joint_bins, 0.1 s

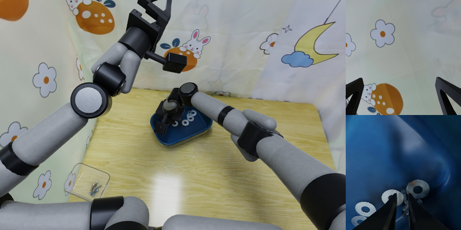R joints -50 -15 -59 -41 -51 -26 -72, 477 129 31, 0 0 -100, 30 95 0, 14. L joints 45 103 103 -141 9 17 -20, 454 143 547, 92 -39 8, 23 34 -91, 89. Camera 9 79 830, 53 4 -84, 8 -100 0

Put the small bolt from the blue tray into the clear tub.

130 125 131 133 123 126 130 39 128 128 128 128 128 128 128 252
